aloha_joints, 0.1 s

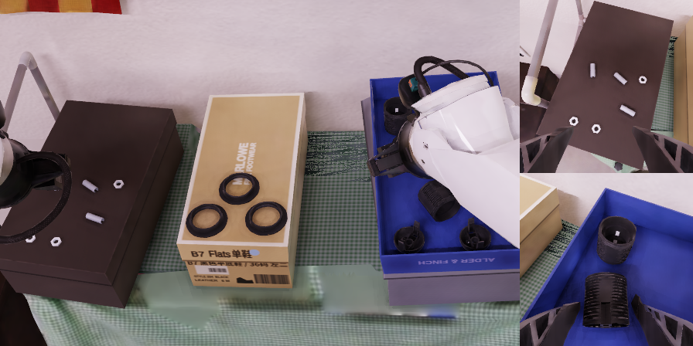R joints 10 -76 -15 -58 119 46 -24, 660 -8 144, 58 20 -79, 41 -91 7, 51. L joints -61 -68 105 -75 -157 41 -12, 537 442 233, 46 9 -88, 18 -98 0, 57. Camera -2 3 957, 61 18 -78, 11 -98 -14
[-1.067, -1.180, 1.829, -1.314, -2.734, 0.722, -0.207, 0.65, 0.175, -1.320, -0.255, -1.011, 2.081, 0.802, -0.425, 0.57]

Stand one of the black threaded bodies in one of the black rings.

[-1.067, -1.180, 1.829, -1.314, -2.734, 0.722, -0.207, 0.66, 0.184, -1.345, -0.299, -0.978, 2.085, 0.789, -0.397, 0.55]
